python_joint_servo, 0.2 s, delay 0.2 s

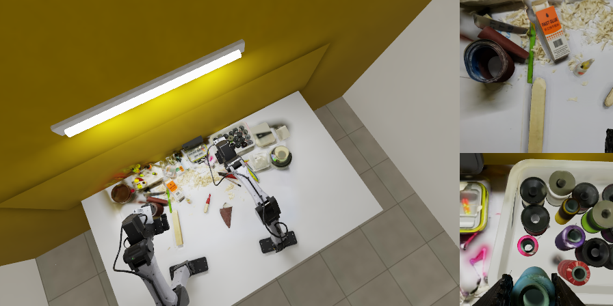R joints 18 127 115 -43 5 4, 548 -86 136, 56 9 -82, 21 -98 3, 26. L joints 12 78 98 -84 7 9, 277 288 297, 44 -4 -90, 0 -100 4, 94. Camera 205 -34 1314, 26 -7 -96, -27 -96 0
right.servo_j([0.314, 2.224, 2.015, -0.750, 0.081, 0.062])
right.gripper.move(0.026)
left.servo_j([0.205, 1.365, 1.707, -1.472, 0.127, 0.166])
left.gripper.move(0.094)

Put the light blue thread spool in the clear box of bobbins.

right.servo_j([0.311, 2.236, 1.913, -0.637, 0.065, 0.075])
right.gripper.move(0.015)
